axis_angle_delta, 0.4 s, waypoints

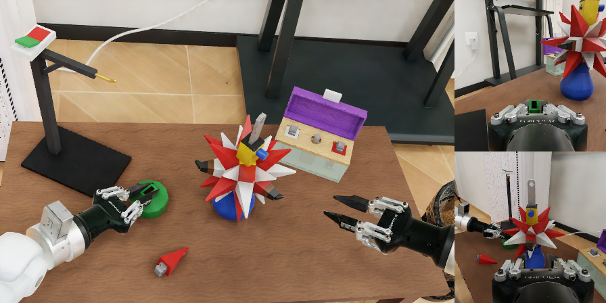R 385 -150 456, 62 70 -35, 75 -66 0, 36. L 516 147 317, 62 -75 -25, -77 -64 -1, 18. Camera 3 199 1130, 58 -21 -79, -13 -98 16

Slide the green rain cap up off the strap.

right position: 0.0 0.0 0.0; rotation: -0.07 -0.70 0.71 0.1; gripper: 3.6
left position: -0.1 -0.1 -0.1; rotation: -0.99 -0.02 -0.10 0.1; gripper: 4.0
